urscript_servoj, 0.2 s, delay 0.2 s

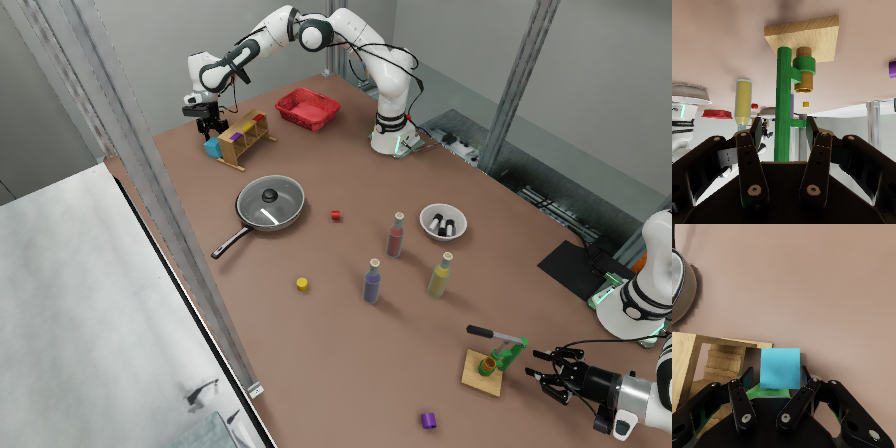R joints -52 53 17 -73 7 121 -74, 608 -933 52, 16 31 -94, 51 -84 -19, 80. L joints -12 4 30 -152 -75 112 -29, 410 443 145, 23 -86 -46, 96 27 -3, 51. Camera 1019 443 1100, -39 -52 -76, -80 61 0
servoj([-0.9077, 0.9313, 0.2970, -1.2815, 0.1280, 2.1062, -1.2939]) # right
rq_move(23) # right
servoj([-0.2129, 0.0642, 0.5282, -2.6455, -1.3065, 1.9464, -0.5094]) # left
rq_move(108) # left

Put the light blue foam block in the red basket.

servoj([-0.8993, 0.9552, 0.2947, -1.2550, 0.1274, 2.1184, -1.2869]) # right
rq_move(148) # right
rq_move(110) # left
